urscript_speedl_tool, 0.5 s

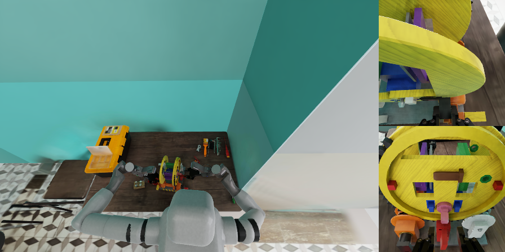R -40 1059 410, -86 49 12, 13 0 99, 32. L -240 1082 374, 70 70 -10, -14 1 -99, 16. Camera 1192, -1 77 64, 100 1 0

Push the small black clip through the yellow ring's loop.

speedl(in_tool([0.000, 0.000, 0.000, 0.00, 0.00, 0.00]), a=5) # right
rq_move(136) # right
speedl(in_tool([0.000, -0.009, 0.001, 0.00, 0.00, 0.00]), a=5) # left
rq_move(255) # left
